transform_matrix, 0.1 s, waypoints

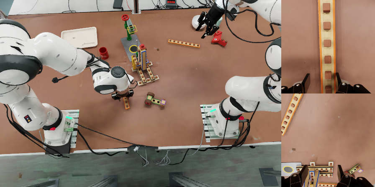R 422 -375 303, -14 33 -93, -95 -30 4, 63. L 137 114 26, 1 2 -100, 17 -99 -1, 54. Camera -257 11 1030, 39 -1 -92, -5 -100 -1
right matrix: 0.266 -0.953 -0.145 0.422 -0.894 -0.300 0.332 -0.375 -0.360 0.041 -0.932 0.303; gripper: 0.063
left matrix: 0.986 0.169 0.011 0.137 0.169 -0.986 0.016 0.114 0.013 -0.014 -1.000 0.026; gripper: 0.054

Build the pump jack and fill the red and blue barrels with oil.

right matrix: 0.266 -0.953 -0.148 0.422 -0.893 -0.301 0.334 -0.376 -0.363 0.043 -0.931 0.303; gripper: 0.062
left matrix: 0.986 0.168 -0.003 0.137 0.168 -0.986 -0.004 0.103 -0.004 0.003 -1.000 0.016
